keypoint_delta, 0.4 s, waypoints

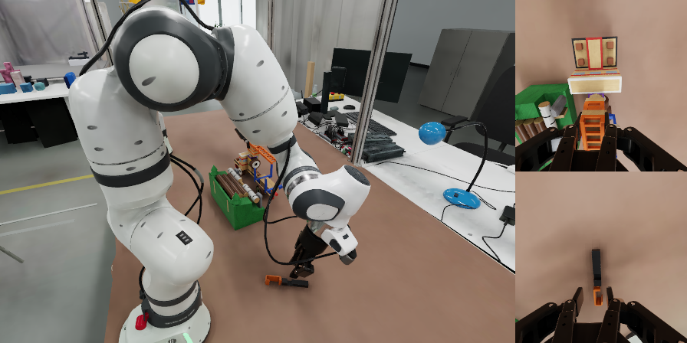R 106 638 483, -33 94 3, -9 0 -100, 40. L -28 523 1062, 13 96 -24, 89 0 45, 32. Camera 716, 0 53 85, 100 0 0

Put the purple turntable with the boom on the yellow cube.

R500500500 L501504499472500485529500514
